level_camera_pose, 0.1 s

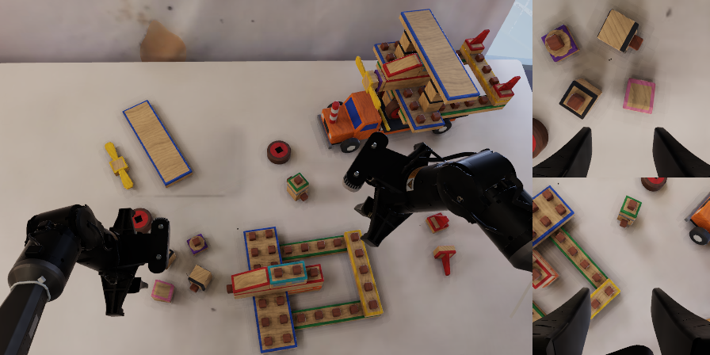R 159 625 308, -29 89 35, 54 -15 83, 44. L -212 741 228, 18 98 8, 1 8 -100, 45. Camera 845, 0 88 48, 100 0 0
R540656327471589535554485583044 L447685307518598508501508400045

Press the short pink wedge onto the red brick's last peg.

R560654326476583550580488559045 L449691304517598497484500401046
